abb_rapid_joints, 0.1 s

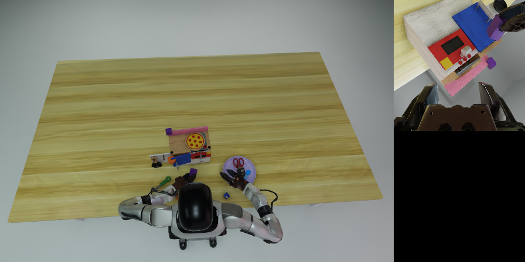R joints 36 -63 -9 -31 87 18 23, 218 -149 211, 70 66 -28, -40 68 61, 48. L joints -22 65 -75 -38 96 16 -20, 222 18 170, 62 -68 -39, -37 -69 62, 30. Camera -110 -7 1299, 46 -1 -89, -4 -100 -1
T_ROB_R: MoveAbsJ [35.7,-63.0,-8.5,-31.2,87.1,17.6,23.0], vmax, fine, tool0;
T_ROB_R: g_MoveTo 48.3;
T_ROB_L: MoveAbsJ [-22.5,65.2,-74.8,-37.8,96.3,16.5,-19.7], vmax, fine, tool0;
T_ROB_L: g_MoveTo 29.6;

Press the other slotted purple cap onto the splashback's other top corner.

T_ROB_R: MoveAbsJ [13.0,-61.2,5.3,-26.3,102.0,27.3,25.9], vmax, fine, tool0;
T_ROB_R: g_MoveTo 49.8;
T_ROB_L: MoveAbsJ [-23.2,75.8,-69.7,-37.5,77.5,18.6,12.8], vmax, fine, tool0;
T_ROB_L: g_MoveTo 0.0;
